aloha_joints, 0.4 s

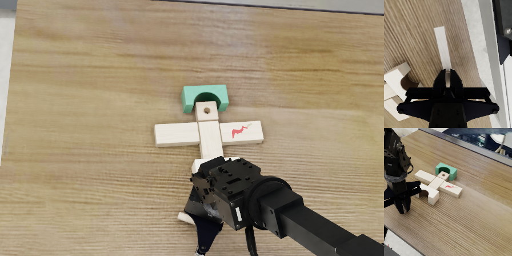R joints 23 -2 54 1 39 -47, 176 71 19, -2 -1 -100, -93 37 2, 8. Camera -8 212 738, 39 -16 -90, -6 -99 15
[0.394, -0.036, 0.945, 0.016, 0.675, -0.814, 0.14]

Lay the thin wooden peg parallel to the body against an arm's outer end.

[0.394, -0.076, 0.935, 0.005, 0.691, -0.795, 0.00]
